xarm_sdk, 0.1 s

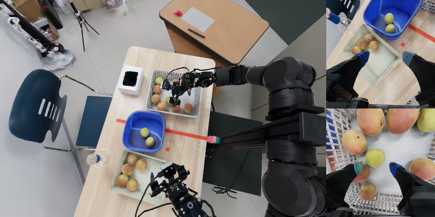R 326 -184 52, 31 13 -94, -1 -99 -14, 62. L 309 191 187, 53 -41 -75, -77 -60 -22, 77. Camera 314 132 850, 6 -29 -95, -98 -20 0
right.set_servo_cartesian([326.2, -184.4, 52.2, -171.6, -17.6, -3.0])
right.set_gripper_position(561)
left.set_servo_cartesian([309.2, 190.7, 187.0, -163.7, -39.0, -62.4])
left.set_gripper_position(701)

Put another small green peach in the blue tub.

right.set_servo_cartesian([331.9, -179.5, 34.1, -171.7, -17.4, -2.6])
right.set_gripper_position(563)
left.set_servo_cartesian([309.3, 190.8, 187.0, -163.7, -39.0, -62.3])
left.set_gripper_position(709)
